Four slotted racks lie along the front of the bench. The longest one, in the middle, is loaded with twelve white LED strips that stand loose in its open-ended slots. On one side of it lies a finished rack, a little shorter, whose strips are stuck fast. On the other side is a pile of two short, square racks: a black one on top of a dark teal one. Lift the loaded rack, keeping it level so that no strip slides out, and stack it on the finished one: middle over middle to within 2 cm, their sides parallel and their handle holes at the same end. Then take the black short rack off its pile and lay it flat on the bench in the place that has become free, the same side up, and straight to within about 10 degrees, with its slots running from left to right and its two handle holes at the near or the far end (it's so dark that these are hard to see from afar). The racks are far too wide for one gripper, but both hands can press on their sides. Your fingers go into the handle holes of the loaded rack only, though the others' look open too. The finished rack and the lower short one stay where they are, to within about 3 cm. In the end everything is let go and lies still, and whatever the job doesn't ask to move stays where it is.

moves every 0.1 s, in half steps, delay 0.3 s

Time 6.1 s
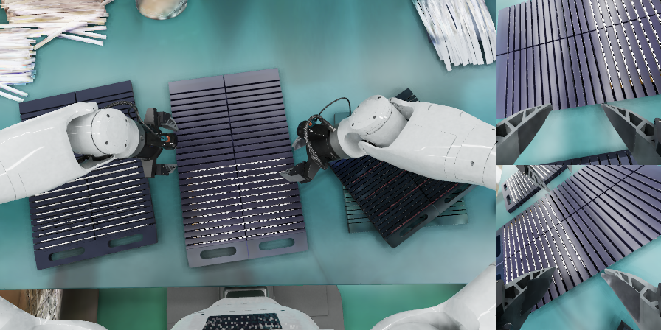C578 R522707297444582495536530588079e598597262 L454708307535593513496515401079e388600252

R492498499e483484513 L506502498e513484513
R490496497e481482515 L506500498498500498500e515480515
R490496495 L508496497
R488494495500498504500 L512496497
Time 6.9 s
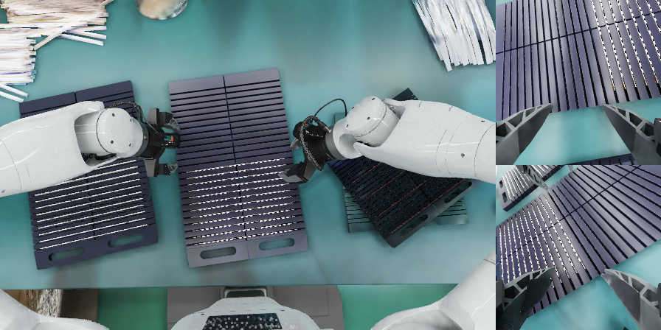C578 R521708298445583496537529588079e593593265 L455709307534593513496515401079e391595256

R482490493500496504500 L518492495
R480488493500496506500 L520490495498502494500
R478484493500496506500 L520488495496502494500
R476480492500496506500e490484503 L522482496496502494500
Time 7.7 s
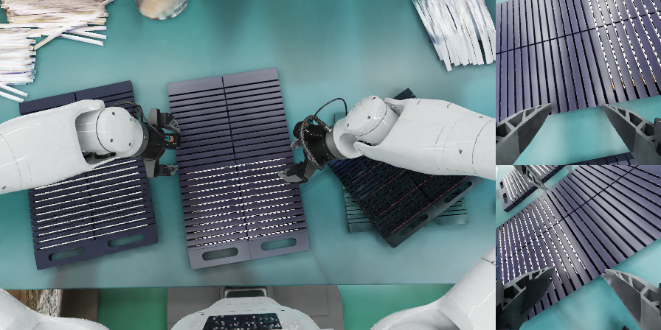C578 R521707298445583496537529588081e592590266 L455709306534593509496511401079e393593257

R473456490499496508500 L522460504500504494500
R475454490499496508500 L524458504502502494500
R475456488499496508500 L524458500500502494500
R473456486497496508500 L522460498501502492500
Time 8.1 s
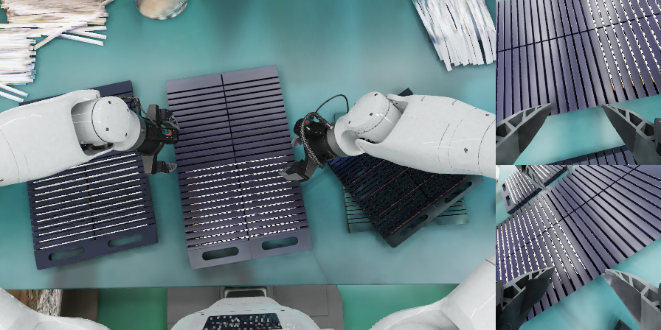C578 R521702298445584496537528589081e592587265 L455704307535593506495508400079e394590257

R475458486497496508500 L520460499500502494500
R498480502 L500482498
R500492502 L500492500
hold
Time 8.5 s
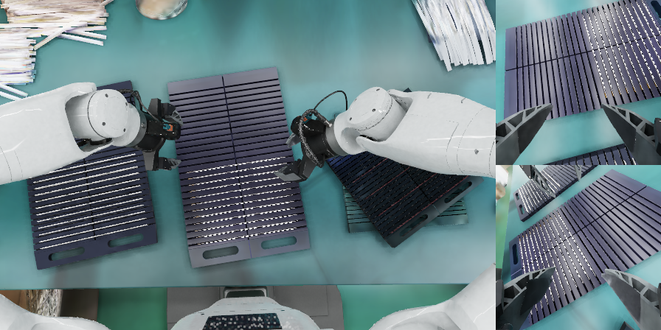C578 R517695297442581494534530589080e593585263 L458697307538592506495509401079e393587256

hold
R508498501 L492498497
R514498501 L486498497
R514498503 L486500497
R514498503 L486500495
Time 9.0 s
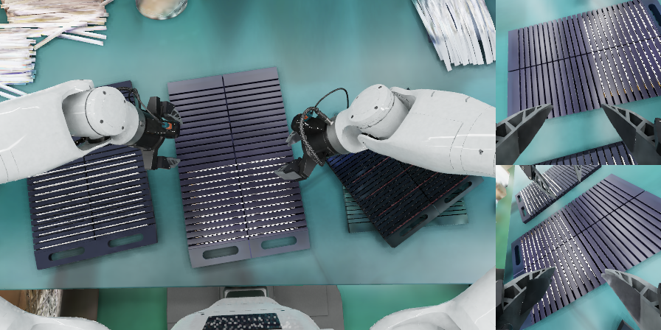C578 R518694297442581494534531589080e593584262 L458696307538592506495509401079e393587255

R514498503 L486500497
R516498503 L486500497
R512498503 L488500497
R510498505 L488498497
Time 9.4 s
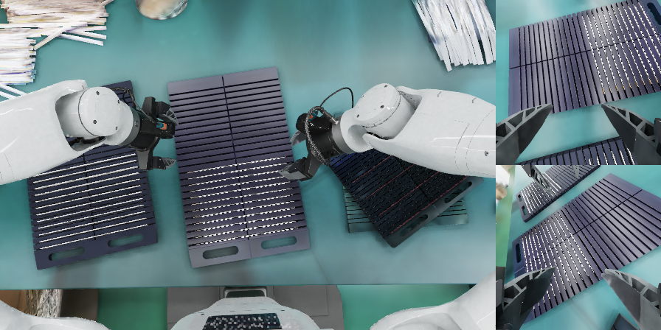C578 R520694297442581494534531589080e594584261 L455696307538592506495509401079e392587254

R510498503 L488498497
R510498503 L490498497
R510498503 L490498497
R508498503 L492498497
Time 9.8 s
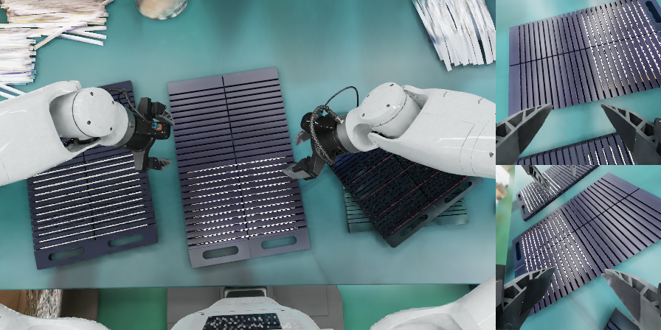C578 R522693297442581494534531589080e595584260 L453696307538592506495509401079e391587252

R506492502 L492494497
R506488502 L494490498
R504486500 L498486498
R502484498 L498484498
